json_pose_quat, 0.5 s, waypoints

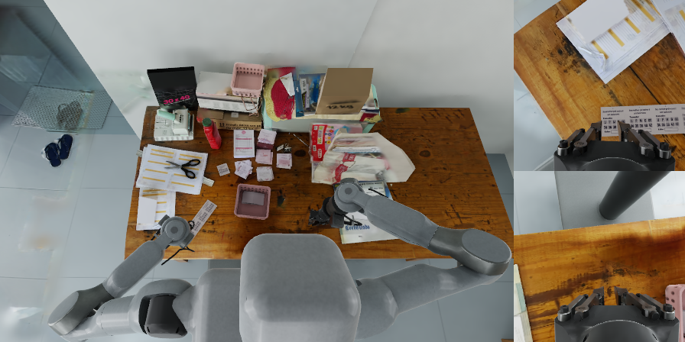R 295 -217 140, -8 21 -97, 12 97 20, 18. L 264 311 80, 16 18 -97, 81 -59 2, 25. Camera 35 24 1322, 38 -2 -92, 0 -100 2
{"right": {"position": [0.295, -0.217, 0.140], "rotation": [0.045, -0.055, -0.992, -0.105], "gripper": 0.018}, "left": {"position": [0.264, 0.311, 0.080], "rotation": [0.043, -0.885, -0.451, -0.110], "gripper": 0.025}}

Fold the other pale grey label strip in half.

{"right": {"position": [0.287, -0.231, 0.140], "rotation": [0.044, -0.057, -0.992, -0.106]}, "left": {"position": [0.261, 0.309, 0.074], "rotation": [0.047, -0.876, -0.470, -0.095], "gripper": 0.024}}
